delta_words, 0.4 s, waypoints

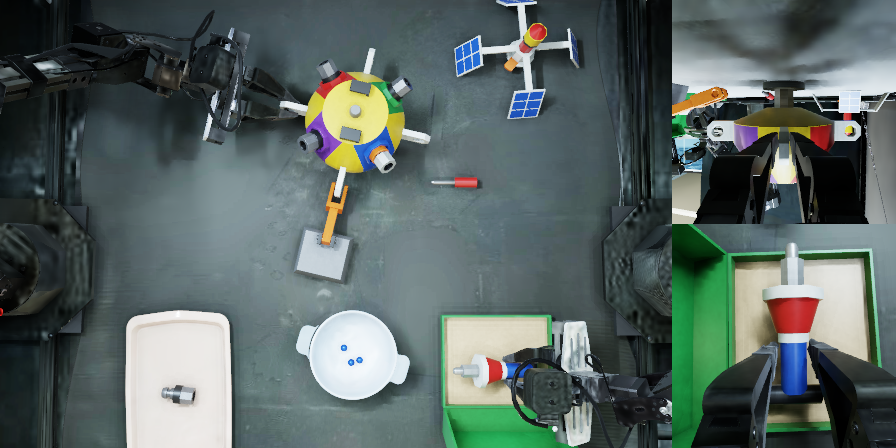R 232 871 -138, -62 78 0, 1 0 100, 22. L -74 844 227, 93 29 -23, 24 0 97, 8. Camera 907, -1 100 8, 100 1 0

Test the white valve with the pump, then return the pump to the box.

R right 5 down 10 away 6 tipaway 2 close 22 L right 0 close 8
